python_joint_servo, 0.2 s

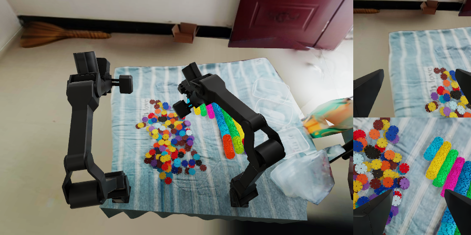R joints 31 93 81 -53 6 -7, 340 -43 173, 41 13 -90, 57 -81 14, 61. L joints 10 68 74 -45 9 7, 342 265 299, 78 -2 -63, -2 -100 0, 86. Camera -184 8 862, 55 2 -83, 3 -100 0
right.servo_j([0.543, 1.627, 1.419, -0.928, 0.097, -0.114])
right.gripper.move(0.061)
left.servo_j([0.172, 1.190, 1.283, -0.786, 0.152, 0.122])
left.gripper.move(0.086)

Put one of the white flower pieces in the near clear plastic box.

right.servo_j([0.654, 1.840, 1.566, -0.987, 0.080, -0.159])
right.gripper.move(0.053)
left.servo_j([0.229, 1.187, 1.287, -0.797, 0.195, 0.169])
